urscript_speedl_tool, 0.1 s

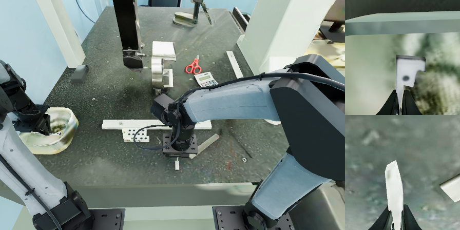R 25 533 271, -6 100 -2, 100 7 3, 10. L -440 521 359, 2 100 -1, 3 1 100, 7. Camera 559, 2 76 65, 100 -2 0

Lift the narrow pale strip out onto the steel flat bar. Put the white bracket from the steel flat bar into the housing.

speedl(in_tool([0.000, 0.000, 0.000, 0.00, 0.00, 0.00]), a=5) # right
rq_move(255) # right
speedl(in_tool([0.000, 0.000, 0.000, 0.00, 0.00, 0.00]), a=5) # left
rq_move(255) # left
